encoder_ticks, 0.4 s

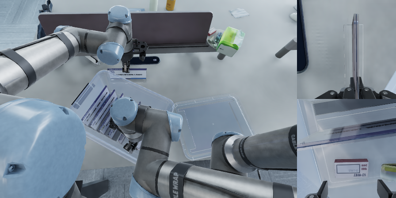R joints -19 -87 -134 -59 93 19, 220 -32 73, -10 -14 -99, 78 -62 0, 77. L joints -105 -116 -93 -62 90 78, 573 18 106, -1 0 -100, -100 5 1, 7. Camera 107 -30 757, 41 -7 -91, -7 -100 4
1827,1063,528,1373,3110,2264,77,857,731,990,1347,3072,2937,7

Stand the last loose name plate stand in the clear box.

1802,1226,690,1046,3097,2152,77,858,795,1151,1124,3071,2933,0
